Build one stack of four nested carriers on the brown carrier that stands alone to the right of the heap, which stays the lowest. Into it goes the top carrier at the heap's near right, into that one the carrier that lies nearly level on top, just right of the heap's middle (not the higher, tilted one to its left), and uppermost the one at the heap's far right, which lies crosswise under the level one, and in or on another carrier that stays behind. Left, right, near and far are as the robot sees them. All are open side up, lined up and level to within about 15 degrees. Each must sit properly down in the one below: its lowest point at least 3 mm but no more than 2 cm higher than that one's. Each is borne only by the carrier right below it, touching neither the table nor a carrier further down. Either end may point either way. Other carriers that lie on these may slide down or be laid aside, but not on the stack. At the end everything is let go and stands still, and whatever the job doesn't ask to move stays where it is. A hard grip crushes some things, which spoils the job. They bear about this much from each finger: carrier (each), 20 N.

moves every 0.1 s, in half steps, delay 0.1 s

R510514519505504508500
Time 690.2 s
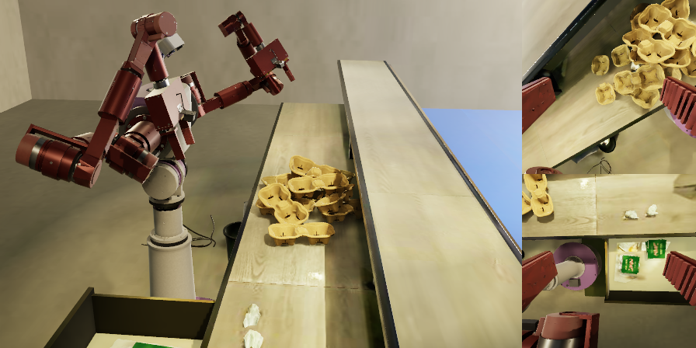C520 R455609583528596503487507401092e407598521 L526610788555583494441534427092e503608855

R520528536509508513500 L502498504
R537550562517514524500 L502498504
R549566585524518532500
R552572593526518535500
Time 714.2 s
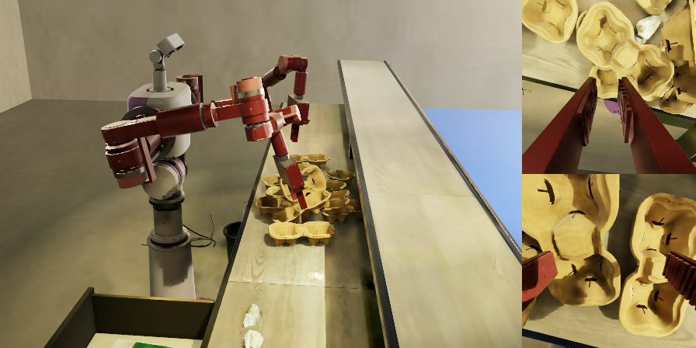C520 R536690690535594501523492403092e499596601 L536664787491600497520499402017e502630858

R493506551499492494500
R499504524
R501500506
hold
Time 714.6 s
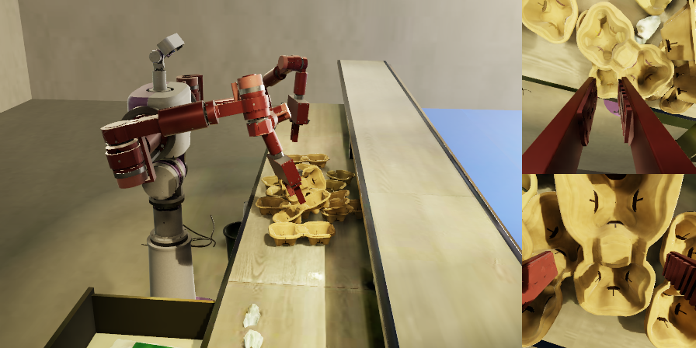C520 R535690700540592502528490405092e500596610 L536664787491600497520499402017e502630858

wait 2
R503506494500500498500
R505514489500502496500
R509522493
R512528499
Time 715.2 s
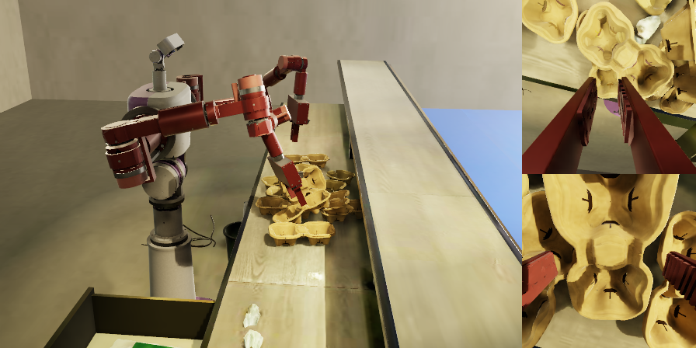C520 R536692698541591502527489404092e500596610 L536664787491600497520499402017e502630858

R506516501
R500506500
hold
hold
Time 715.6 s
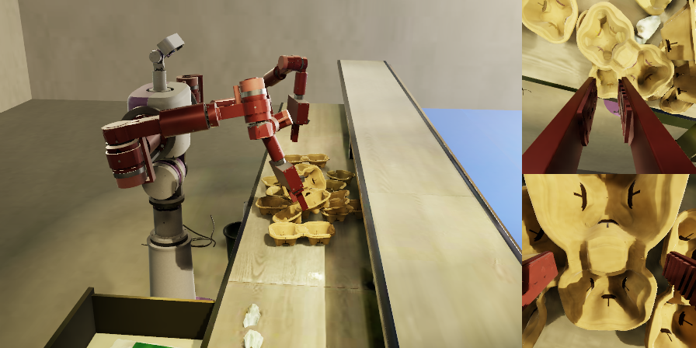C520 R537695698541591501527489404092e500598610 L536664787491600497520499402017e502630858

R498498504
R497496506
R502508504
R510520501
R508520501
R506516501
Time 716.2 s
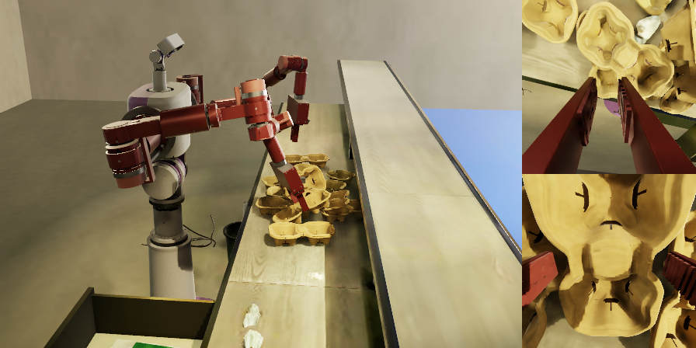C520 R538697699542591502527490404092e501600611 L536664787491600497520499402017e502630858

R504508500
R502504500e502512496
Re502510496
hold
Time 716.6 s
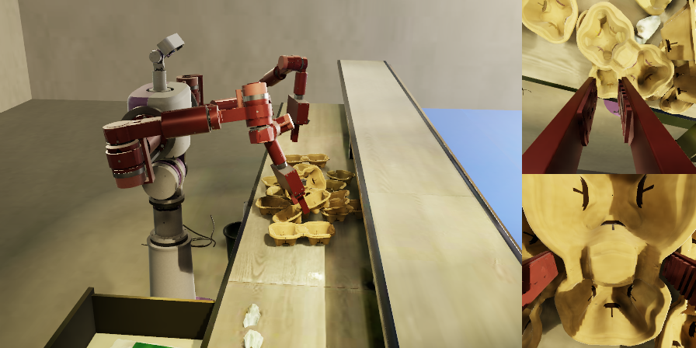C520 R539699699542591502527489404092e501601611 L536664787491600497520499402017e502630858

hold
hold
R500500498500498498495
R500500496500498498495
R502498496500500500494
